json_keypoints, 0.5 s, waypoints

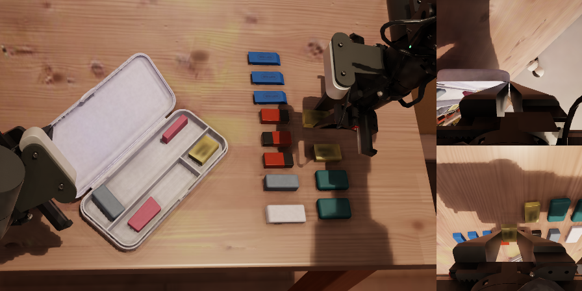R 362 -261 39, 6 39 -92, -99 11 -2, 23. L 311 98 74, 84 -28 -46, 53 57 63, 2. Camera -22 4 696, 45 -16 -88, -6 -99 15
{"right": {"points": [354.7, -307.7, 149.2, 383.2, -263.3, 39.3, 340.3, -258.7, 38.5]}, "left": {"points": [210.1, 132.0, 128.4, 317.3, 104.3, 80.8, 305.5, 91.7, 66.8]}}

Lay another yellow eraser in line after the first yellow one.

{"right": {"points": [363.0, -323.2, 125.5, 379.1, -273.0, 16.5, 346.3, -273.7, 16.2]}, "left": {"points": [210.2, 132.0, 128.4, 316.8, 103.6, 80.2, 306.2, 92.2, 67.6]}}
